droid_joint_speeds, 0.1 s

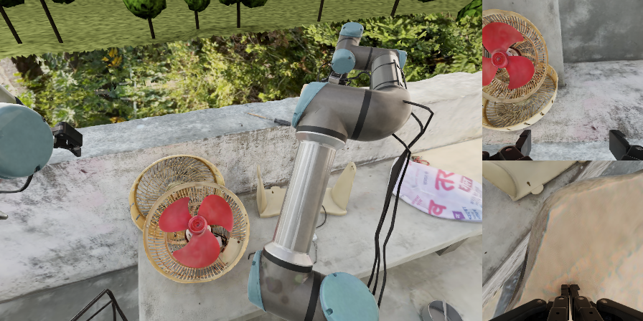R joints 54 -45 43 -104 -87 9, 783 -640 446, 25 -12 -96, 69 72 8, 5. L joints 72 -125 113 -103 -82 -17, 374 307 600, 44 0 -90, -1 100 0, 88. Camera -121 -1 937, 74 -17 -65, -23 -97 0

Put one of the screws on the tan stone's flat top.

[0.00, -0.01, -0.01, 0.02, 0.00, 0.00, 0.76, 0.00, 0.00, 0.00, 0.00, 0.00, 0.00, 0.00]
